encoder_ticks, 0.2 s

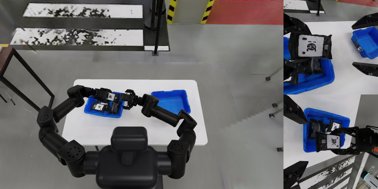R joints -52 -28 64 -108 -13 52 24, 520 67 215, 44 57 -69, 89 -20 40, 104. L joints -72 54 -87 -83 12 -1 -44, 557 180 182, 28 -51 -81, -88 20 -43, 64. Camera -122 -49 1411, 50 -2 -87, 0 -100 2
1459,1727,2775,821,1903,2643,2323,104,1225,2663,1053,1108,2186,2034,1549,64

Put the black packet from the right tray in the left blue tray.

1459,1728,2775,821,1903,2643,2323,104,1227,2641,1033,1154,2126,2021,1573,24
